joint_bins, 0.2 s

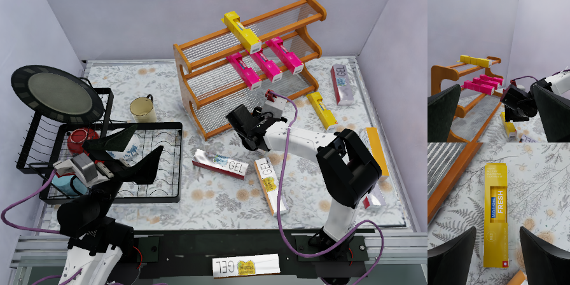R joints 41 103 67 -29 53 59, 364 -145 77, 71 -44 -55, -52 -85 2, 56. L joints -17 9 18 28 18 -23, 168 187 362, 64 -51 58, -69 -71 13, 91. Camera -183 23 941, 50 1 -86, -1 -100 -2

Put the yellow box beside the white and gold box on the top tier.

128 131 126 132 128 128 157 128 128 128 128 128 128 255
